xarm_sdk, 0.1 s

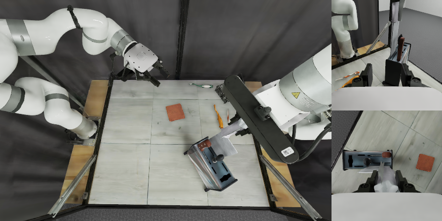R -132 -139 478, -4 23 -97, 88 48 8, 27. L 85 84 408, -59 -74 -31, -79 61 3, 48. Camera -276 66 880, 43 0 -90, 1 -100 0
right.set_servo_cartesian([-132.0, -139.1, 477.9, 175.5, -13.0, 119.6])
right.set_gripper_position(258)
left.set_servo_cartesian([84.9, 83.6, 407.7, 173.7, -71.7, -121.8])
left.set_gripper_position(459)

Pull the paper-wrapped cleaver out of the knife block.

right.set_servo_cartesian([-108.4, -123.9, 500.8, 175.5, -14.0, 118.1])
right.set_gripper_position(0)
left.set_servo_cartesian([85.0, 83.5, 407.7, 173.8, -71.7, -121.8])
left.set_gripper_position(468)
